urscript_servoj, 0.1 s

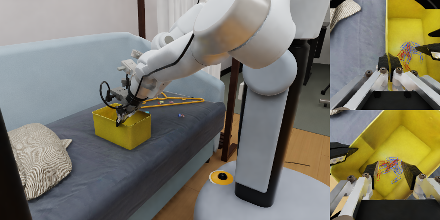R joints 1 91 -82 67 106 -20 31, 456 234 93, 30 41 -86, 67 -73 -11, 42. L joints 68 -44 -2 -99 -60 27 -27, 430 307 88, 59 -1 -81, -2 -100 0, 3. Camera -156 846 484, 53 -75 -40, -82 -58 0
servoj([0.0123, 1.5874, -1.4227, 1.1619, 1.8469, -0.3448, 0.5325]) # right
rq_move(145) # right
servoj([1.1928, -0.7673, -0.0339, -1.7347, -1.0460, 0.4759, -0.4639]) # left
rq_move(248) # left

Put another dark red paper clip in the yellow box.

servoj([0.0122, 1.5837, -1.4214, 1.1653, 1.8430, -0.3454, 0.5303]) # right
rq_move(142) # right
rq_move(255) # left
